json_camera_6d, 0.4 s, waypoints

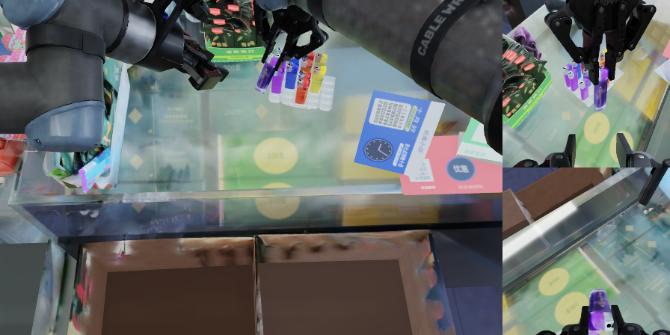R 39 -187 768, -31 62 72, -82 -56 12, 24. L -60 -162 707, 52 5 86, 55 74 -37, 40. Camera 751, 1 -46 -89
{"right": {"position": [0.039, -0.187, 0.768], "rotation": [-0.476, 0.550, -0.686, -0.822, -0.556, 0.125], "gripper": 0.024}, "left": {"position": [-0.060, -0.162, 0.707], "rotation": [0.654, -0.667, -0.357, 0.554, 0.743, -0.375], "gripper": 0.040}}

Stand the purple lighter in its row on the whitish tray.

{"right": {"position": [0.048, -0.176, 0.832], "rotation": [-0.177, 0.873, -0.455, -0.984, -0.164, 0.069], "gripper": 0.000}, "left": {"position": [-0.145, -0.163, 0.653], "rotation": [0.741, -0.646, -0.184, 0.554, 0.743, -0.375], "gripper": 0.087}}
